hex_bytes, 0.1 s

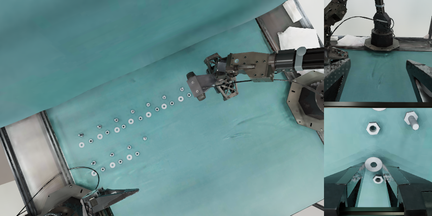R 197 740 172, 3 100 0, -43 2 90, 19. L -45 453 -161, 89 -3 45, 45 0 -89, 62. Camera 760, 0 99 11, 100 0 0

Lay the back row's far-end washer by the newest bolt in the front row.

8787D57A680B815849FFF800800800800800800000
